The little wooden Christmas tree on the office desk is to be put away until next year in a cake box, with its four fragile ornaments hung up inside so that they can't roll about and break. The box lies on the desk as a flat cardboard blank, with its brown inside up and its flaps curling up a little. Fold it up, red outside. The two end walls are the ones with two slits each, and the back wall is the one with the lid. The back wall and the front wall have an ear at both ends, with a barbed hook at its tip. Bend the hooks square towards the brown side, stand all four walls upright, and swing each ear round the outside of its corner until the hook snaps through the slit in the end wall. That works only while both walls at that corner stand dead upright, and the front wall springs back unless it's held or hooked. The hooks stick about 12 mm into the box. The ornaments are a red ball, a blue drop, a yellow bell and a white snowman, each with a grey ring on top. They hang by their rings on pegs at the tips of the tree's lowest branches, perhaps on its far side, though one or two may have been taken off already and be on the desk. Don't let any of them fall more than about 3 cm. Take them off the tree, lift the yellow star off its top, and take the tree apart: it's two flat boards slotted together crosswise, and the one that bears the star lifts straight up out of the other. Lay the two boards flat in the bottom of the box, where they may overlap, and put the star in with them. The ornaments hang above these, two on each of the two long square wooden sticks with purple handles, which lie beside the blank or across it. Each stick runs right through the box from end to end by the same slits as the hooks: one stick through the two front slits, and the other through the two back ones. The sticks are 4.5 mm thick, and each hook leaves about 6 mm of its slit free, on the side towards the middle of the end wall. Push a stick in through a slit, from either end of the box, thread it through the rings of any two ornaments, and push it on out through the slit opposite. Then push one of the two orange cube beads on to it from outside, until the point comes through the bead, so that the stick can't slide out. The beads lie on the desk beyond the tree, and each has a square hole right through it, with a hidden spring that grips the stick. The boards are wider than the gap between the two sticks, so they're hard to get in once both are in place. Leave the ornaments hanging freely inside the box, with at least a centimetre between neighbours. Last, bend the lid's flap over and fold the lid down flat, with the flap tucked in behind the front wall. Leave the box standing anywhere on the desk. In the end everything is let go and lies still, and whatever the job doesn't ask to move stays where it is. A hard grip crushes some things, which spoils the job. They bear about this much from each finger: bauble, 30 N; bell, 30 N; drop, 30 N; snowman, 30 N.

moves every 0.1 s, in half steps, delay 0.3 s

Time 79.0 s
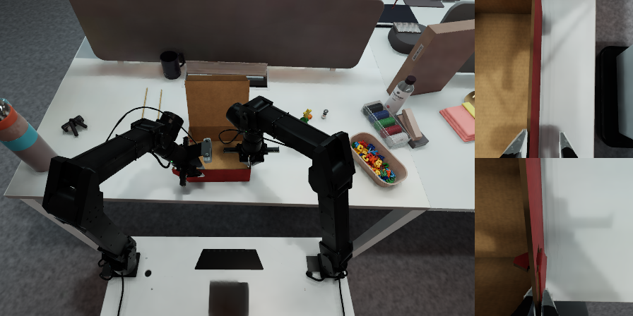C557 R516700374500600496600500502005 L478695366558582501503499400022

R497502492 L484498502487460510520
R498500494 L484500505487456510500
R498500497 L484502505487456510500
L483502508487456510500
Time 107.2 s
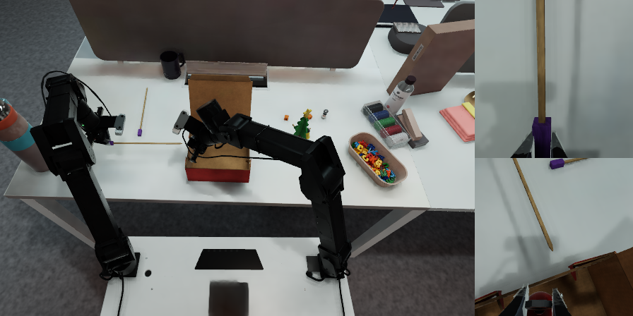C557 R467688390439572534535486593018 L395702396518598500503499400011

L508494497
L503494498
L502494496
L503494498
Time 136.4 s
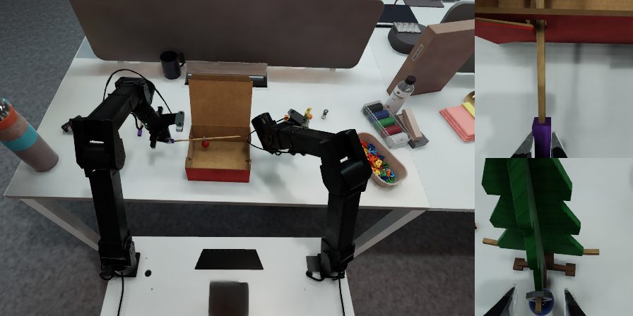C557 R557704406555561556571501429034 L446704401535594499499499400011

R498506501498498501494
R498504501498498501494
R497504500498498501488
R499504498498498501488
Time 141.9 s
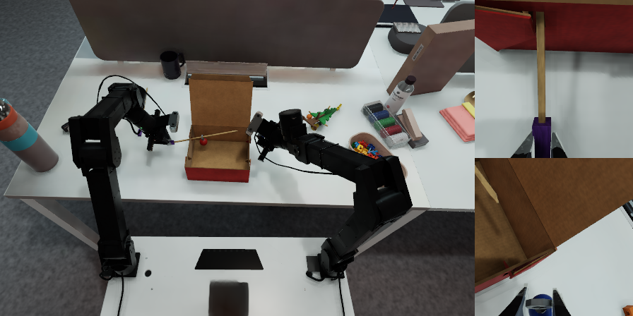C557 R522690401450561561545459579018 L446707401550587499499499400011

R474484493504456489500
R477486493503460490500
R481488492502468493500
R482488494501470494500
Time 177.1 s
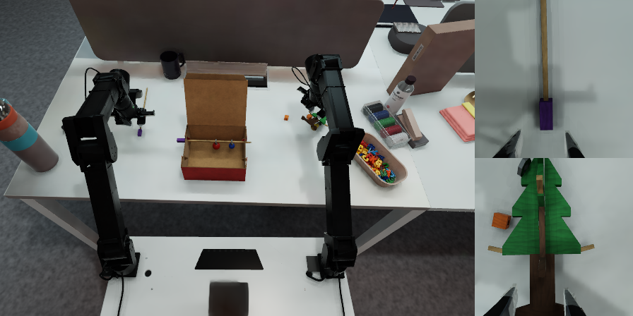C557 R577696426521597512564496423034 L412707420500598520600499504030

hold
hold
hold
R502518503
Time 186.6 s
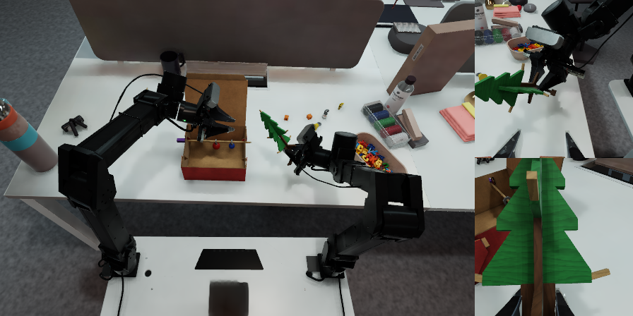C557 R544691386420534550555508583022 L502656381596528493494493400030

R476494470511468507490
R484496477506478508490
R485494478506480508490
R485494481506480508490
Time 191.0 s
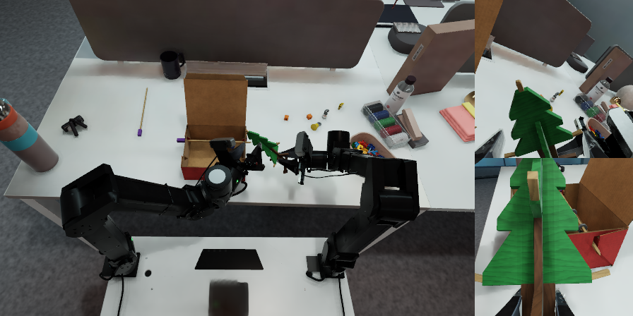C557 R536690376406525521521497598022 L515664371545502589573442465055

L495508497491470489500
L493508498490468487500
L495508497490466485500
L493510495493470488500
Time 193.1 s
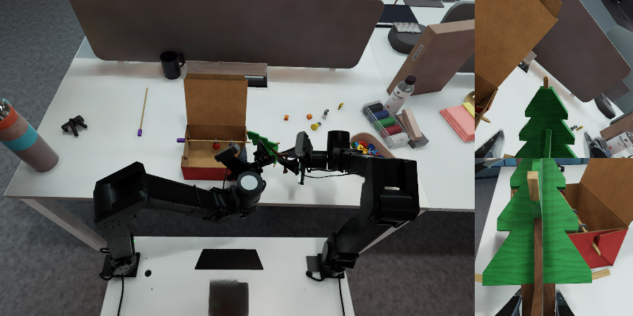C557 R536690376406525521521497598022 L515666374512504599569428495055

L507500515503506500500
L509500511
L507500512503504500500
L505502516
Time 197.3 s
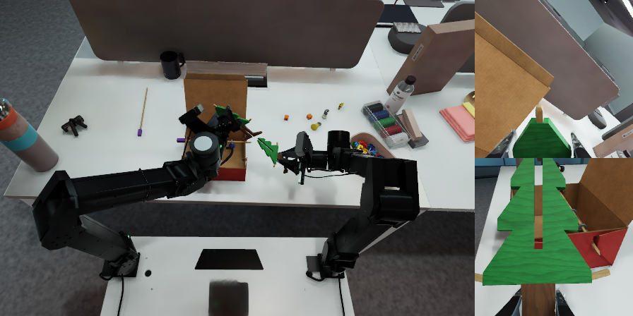C557 R536690376406525522521497598022 L494645386517500599569429488037

hold
hold
hold
hold
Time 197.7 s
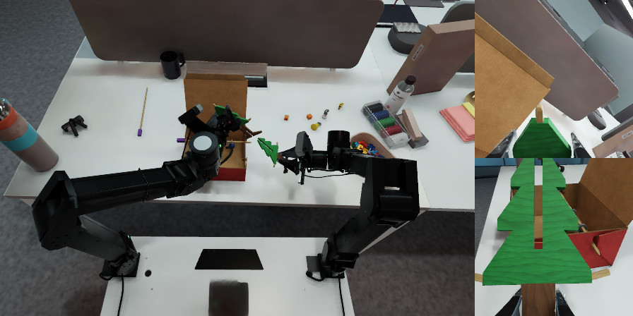C557 R536690376406525522521497598022 L494644386517500599569428488037

L493500501488492497490
L484502502475484494490
L476506501467478490490
L473514498464478493490
L473518498461478493490
L474522500462478494490
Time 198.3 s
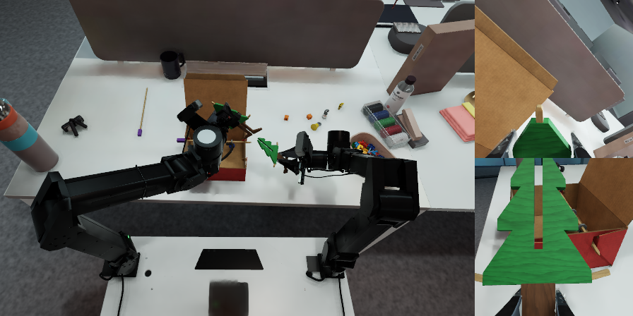C557 R536690376406525522521497598022 L493643387512508599567425498037

L472524500462476494490
L470520498462476494490
L469522496462476494490
L471528495462476494490
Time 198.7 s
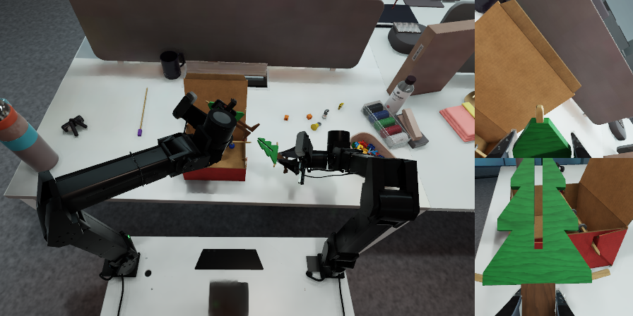C557 R536690376406525522521497598022 L489643387500532595559424526037

L471538495461476495490
L471544495461478495490
L471552495462478494490
L472556494462478494490
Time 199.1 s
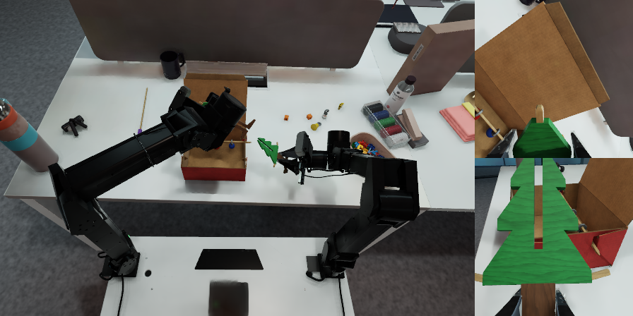C557 R536690376406525522521497598022 L485645387491550586551428548037

L475564494462478494490
L473572495462478494490
L473578495462478494490
L475578494464478493490
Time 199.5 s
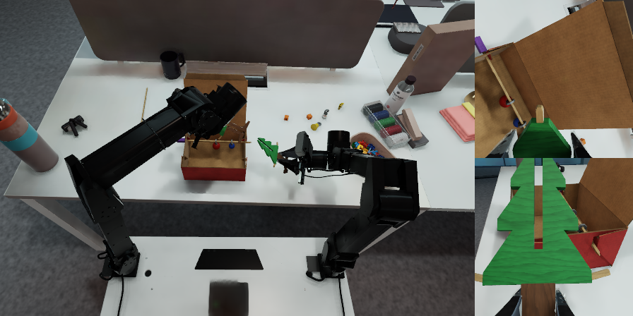C557 R536690376406525522521497598022 L480653387484570570539439569037

L477578493465478494490
L477578493465480494490
L475580494462480494490
L475580494462480494490
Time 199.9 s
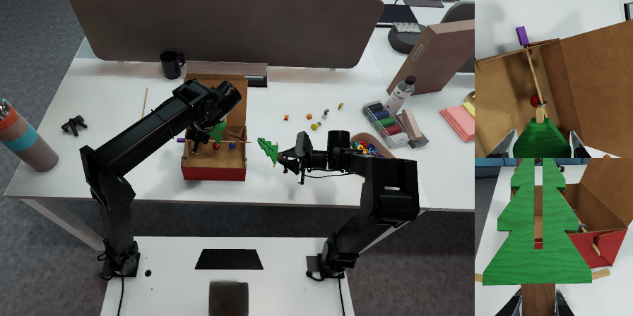C557 R536690376406525522521497598022 L476667387480584550525455586037

L478580492463480496490
L480578491468482495490
L487578490479490499490
L492572493490496500490
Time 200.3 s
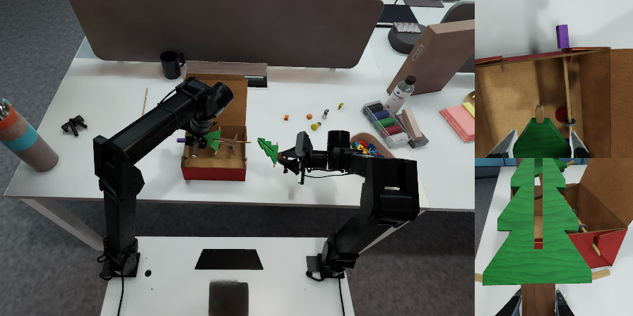C557 R536690376406525522521497598022 L473681387480594527510474596037

L500550497
L499540498
L496538498
L495538497
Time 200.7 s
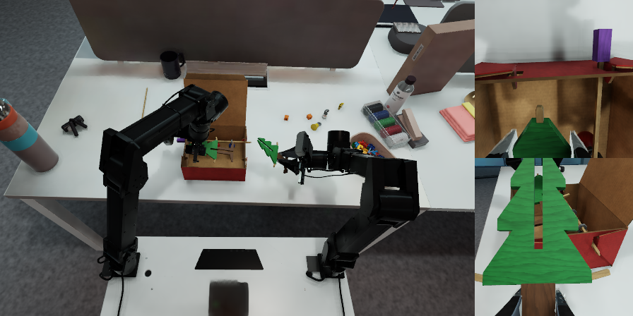C557 R536690376406525522521497598022 L471695387482597516504485599037

L495532497
L493526495
L493522495
L493522495
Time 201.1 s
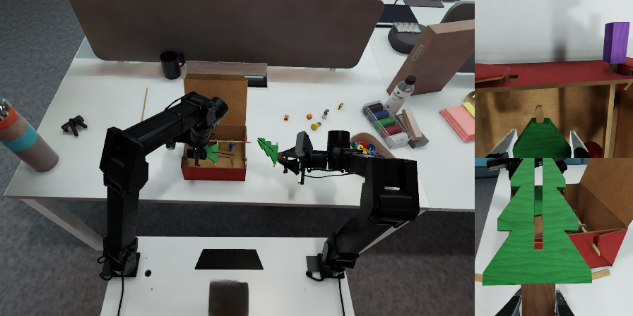C557 R536690376406525522521497598022 L471701387482597516504484599037

L495522494497500505490
L495524494497500505490
L493520495
L492512493497500505514
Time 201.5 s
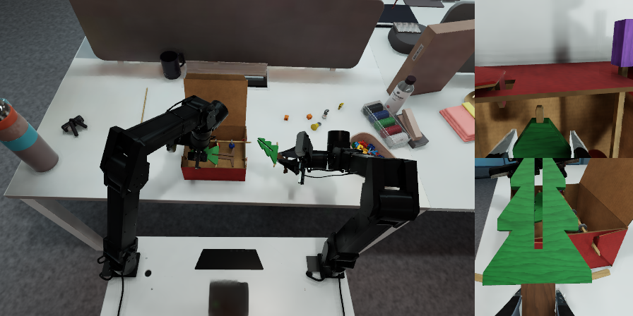C557 R536690376406525521521497598022 L471703387482597516504484599037

L492508493497500505512
L492506493497500505509
L492506493
L492506493
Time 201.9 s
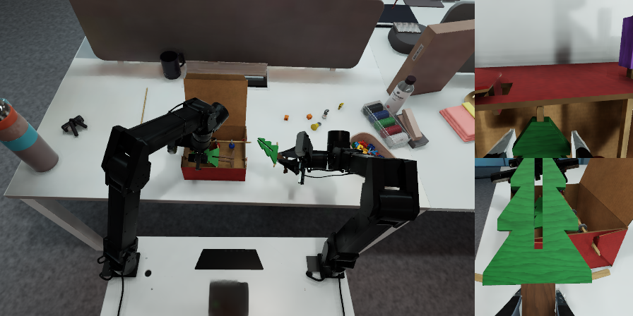C557 R536690376406525521521497598022 L472705387482597516504484599048

L492504493
L495502497
L498502497
hold
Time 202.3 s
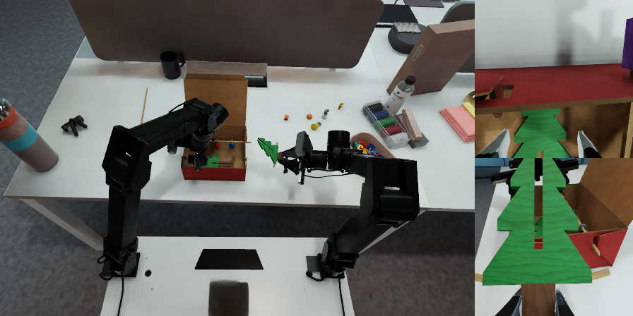C557 R536690376406525521521497598022 L471706387481597515504485599048

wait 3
R477500506498498484490 L499476498
R452502513496496470490 L499452498
R441504516495496458490 L496438501
R445508518494498454490 L493434501
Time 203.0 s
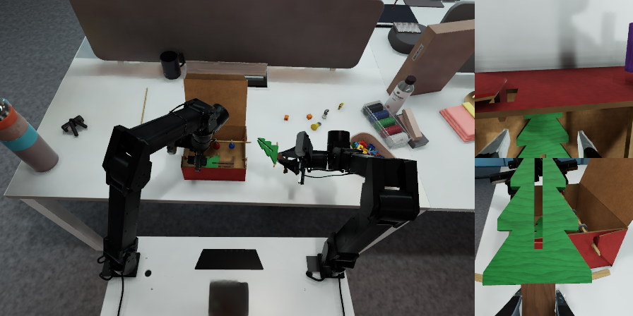C557 R535689376406527520520497598022 L471705386480597515504486599048

R447508517493500452490 L475442510500516500500
R447512517493500452490 L458452521498532501500
R447514517493500452490 L445458531497542502500
R450512517494500451490 L446460532497546502500
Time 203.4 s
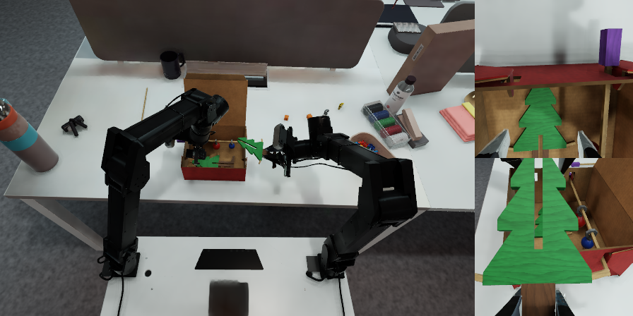C557 R522688379415550515513494599022 L470695387480597515506486599048

R450510517496500452490 L448460531497548502500
R451510516496498452490 L450458530498548501500
R454510516494498451490 L448460531498548501500
R456508515494500451490 L448460531498548501500
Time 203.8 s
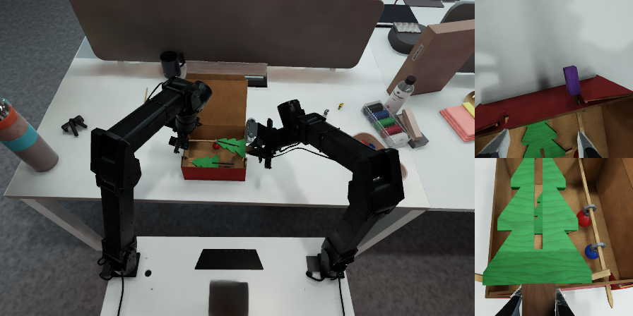C557 R510689383432572510508493599022 L458688393482597517530489595048

R459510512494500451490 L448468531497548502500
R462514510494498451490 L448474531497548502500
R482534506497500467490 L449492533497548502500
R501552502499502483490 L450506534496548501500
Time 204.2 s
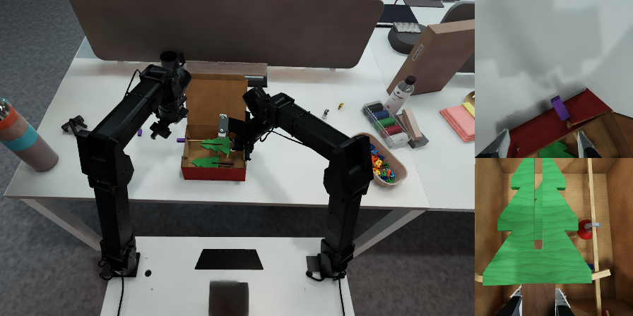C557 R500689386451587506503494600022 L449683398485597520552491585048

R508560507502504493490 L450520537498548501500
R506564513505504496490 L450528540500548500500
R503558510 L454540539501546502500
R503550510 L457546539501544502500
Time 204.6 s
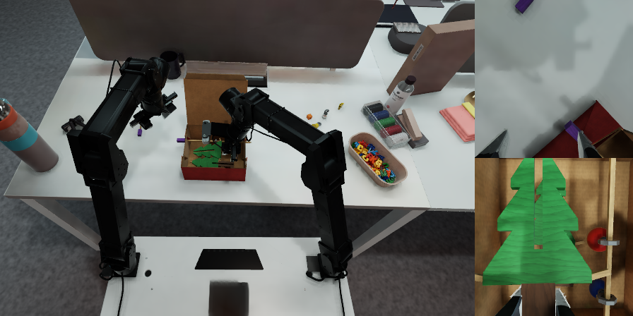C557 R495697386466594502501498600022 L437682404489597520575495566048

R503530510 L471532531501532502500
R503524510 L472532532502534499482
R505524509 L463538534502538499482
R506522508 L468532530503530500489
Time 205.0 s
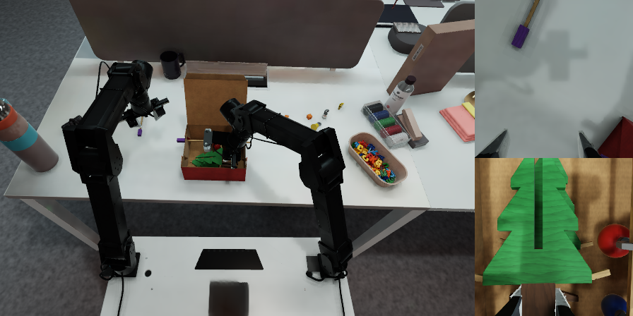C557 R495706386467594503501498600022 L428690409492598520587497549048

R506512508503502498514 L470532529503530500500
R506502508503502498512 L474530531503530500500
R506502508503502498509 L471532531503530500500
R508502507 L480516523504520499500
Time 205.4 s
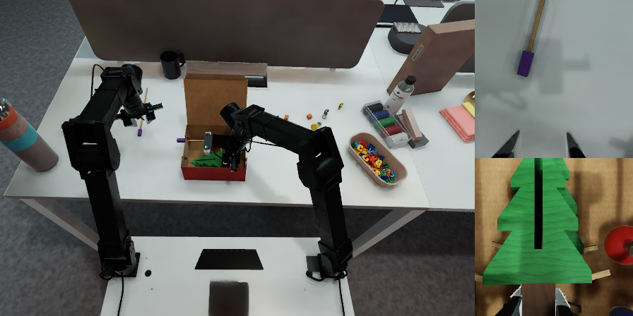C557 R495710386466594503501497600023 L421697413495598519594498533031

R508502507 L487508523504518499500
R507502505 L489508521504516499500
R502500503 L488512520504516499500
L486510518504514499500
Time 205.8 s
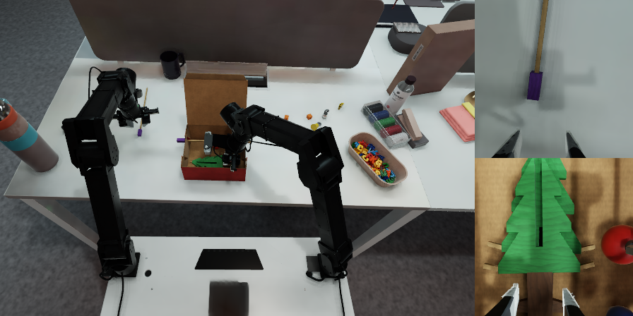C557 R495710386467594504502497600032 L416703416496598519598500520031

L489506519506512498500
L491504517506510498500
L494504518506510498500
L494504518503510498500
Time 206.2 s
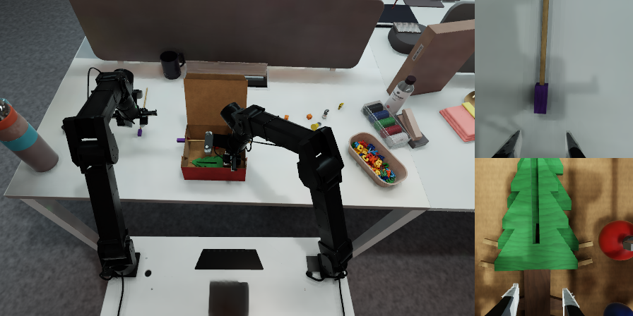C557 R496710387467594505502496600032 L414706417497598518599501512031

L495504517503510498500
L497500510503506498500
L501496507
L503494508
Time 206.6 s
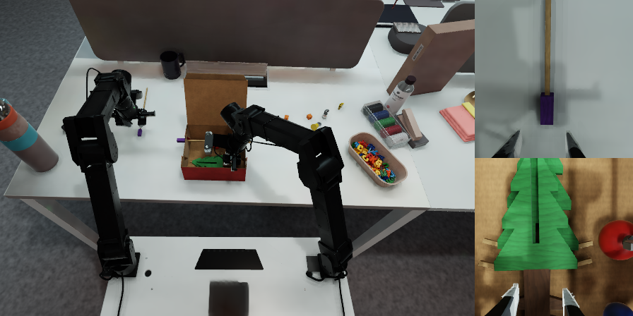C557 R496710387467594505502496600032 L412708419498598518600501506031

L503494508
L503494508
L503494508
L501496507
L499496506
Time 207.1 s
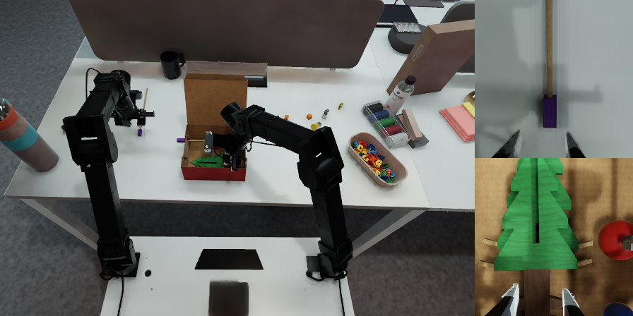C557 R496710387467594505502496600032 L412708419498598518600500506031

L499496506
hold
hold
hold
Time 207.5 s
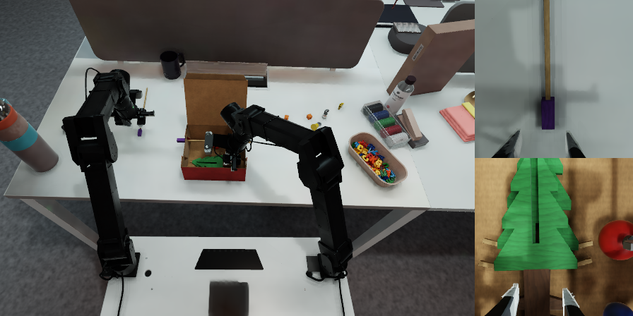C557 R496710387467594505502496600032 L412707420499598520600500505031

hold
R500468500
R500436500
R504418499
R509418495
R533442507500514500500
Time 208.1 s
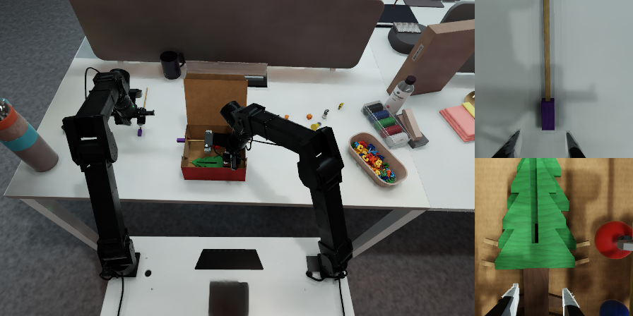C557 R496705388467594505502495600032 L412707420499598520600500505031

R555460521501530502500
R564472533503540500500
R568476541504542502500
R544486526502528503500
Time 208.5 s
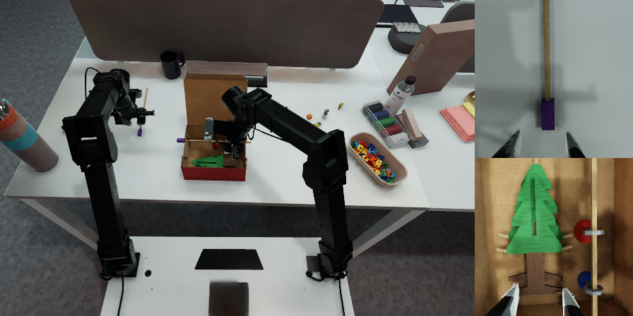C557 R498694388467594507506494600032 L412707420499598520600500505031

R540484525504528505500
R549482530504532505500
R541484526504526502500
R545484528504528502500
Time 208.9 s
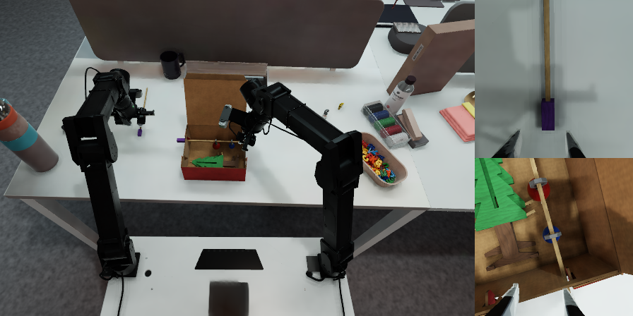C557 R509690395469594517529493596032 L412707420499598520600500505031

R552484530504534502500
R543484525504526502500
R545482528505528503500
R552482530505534503500
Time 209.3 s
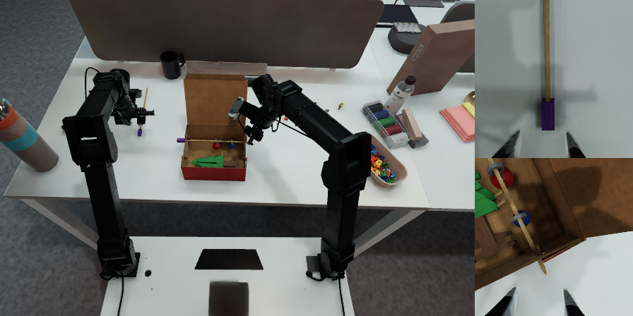C557 R518688400471593524545491589032 L412707420499598520600500505031

R540484525505526503500
R545482528505528503500
R550482532504532505500
R541484526502526503500
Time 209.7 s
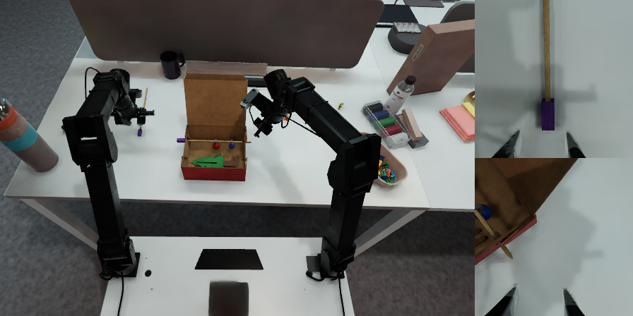C557 R527685405475591532562489578032 L412707420499598520600500505031

R545480528505528503500
R553480532505534503500
R543482525504526502500
R546484530506530501500
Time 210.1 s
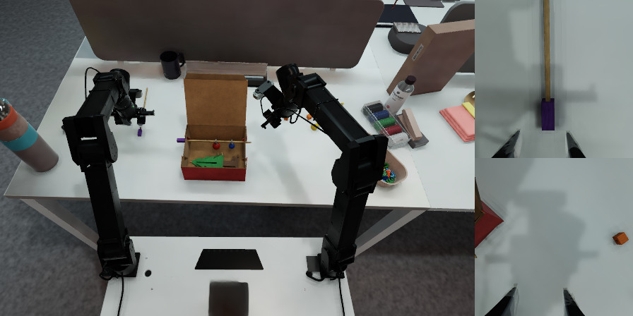C557 R536682411480590538575489565032 L412707420499598520600500505031

R553492532505534503500
R543496525504526502500
R546502530504528502500
R555504538505534503500
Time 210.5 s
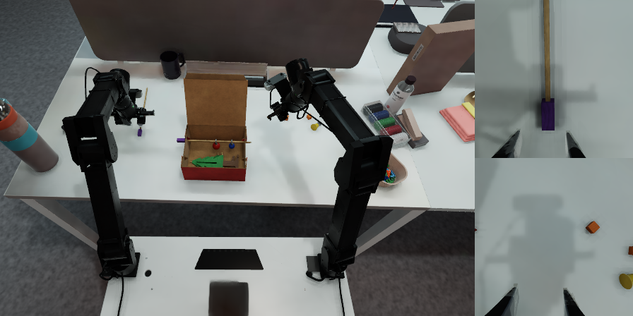C557 R544679415486589543585489552032 L412707420499598520600500505031

R542504531504526502500
R544510529504528502500
R553516535505534503500
R544514529504528502500
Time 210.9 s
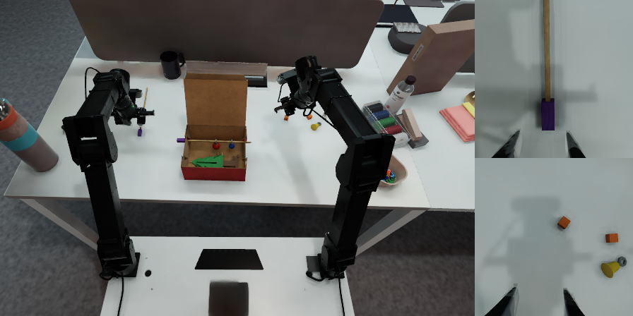C557 R553679420493588547593489535032 L412707420499598520600500505031

R545518531506528501500
R553522535507532502500
R544520529507526502500
R549524530506530501500
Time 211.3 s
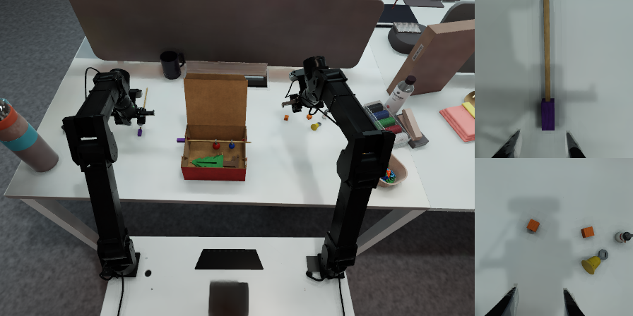C557 R562682425500587549598490518032 L412707420499598520600500505031

R554526536507534502500
R546524530504528502500
R549520530504530502500
R553520535507534502500
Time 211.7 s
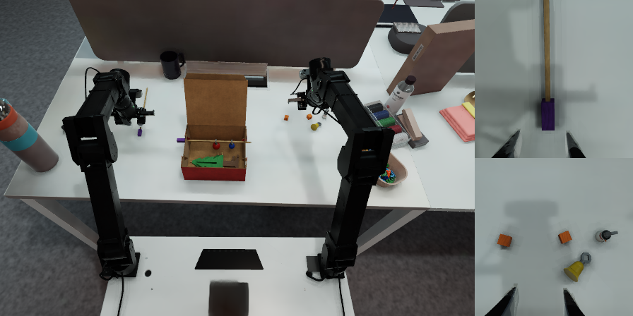C557 R570686430508586551600491500032 L412707420499598520600500505031

R545520528506528501500
R550522527506530501500
R556522535507532502500
R548520528506528501500
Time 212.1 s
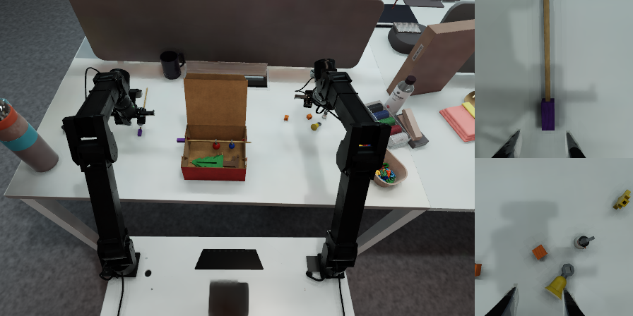C557 R579692435516585550598493481032 L412707420499598520600500505031

R550524527506530501500
R559522533507534502500
R545520525506528501500
R546522520503528500500
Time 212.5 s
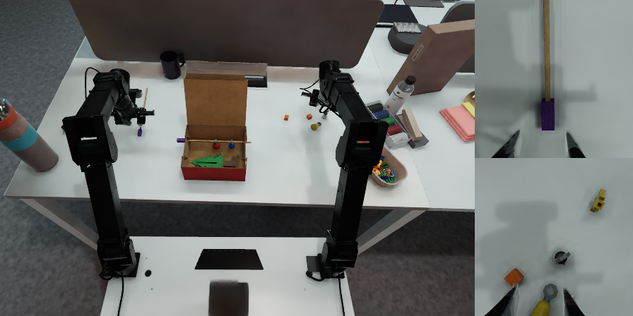C557 R588696441524584549593495464032 L412707420499598520600500505031

R546518522503528500500
R546522522503528500500
R533518510500520500500
R526512507502516499500
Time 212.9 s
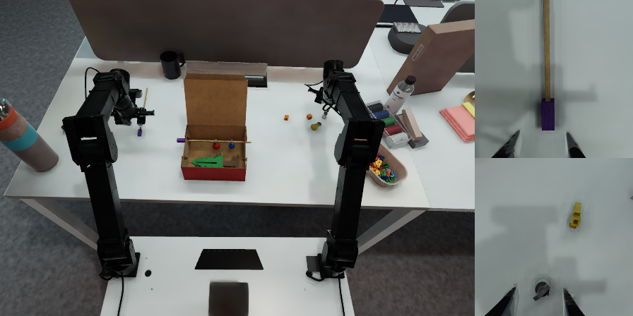C557 R596700446531583547586498449032 L412707420499598520600500505031

R524508511502514499500
R527510512502516499500
R524512504500514500500
R520508502502512499500
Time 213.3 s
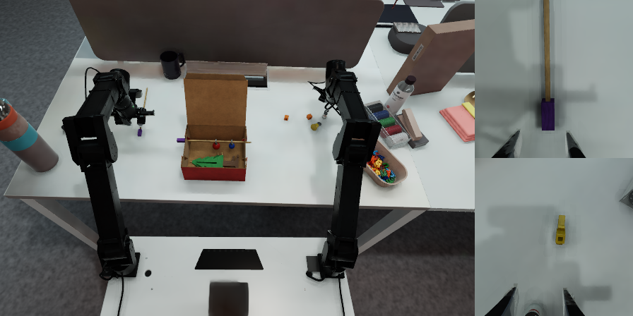C557 R601703449535583544579499439032 L412707420499598520600500505031

R518506504500510497500
R519506505500510497500
R518508504499510498500
R517508502499510498500
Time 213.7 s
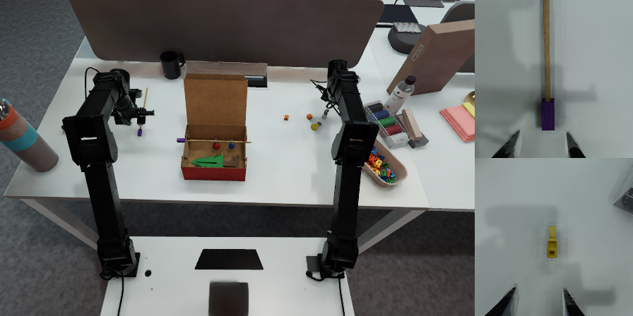C557 R605705451538582543575501433032 L412707420499598520600500505031

R512504499499506498500
R508502497
R506500498
R504500499
